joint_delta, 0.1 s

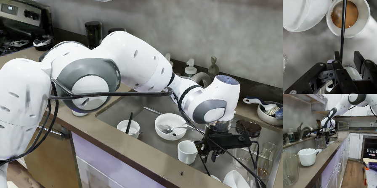R joints -22 35 -6 -95 4 129 -73, 603 -315 -52, -2 0 -100, -69 72 1, 30. Camera -41 -471 623, 68 50 -53, 60 -80 0

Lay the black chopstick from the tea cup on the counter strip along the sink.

R497498503495503510498499
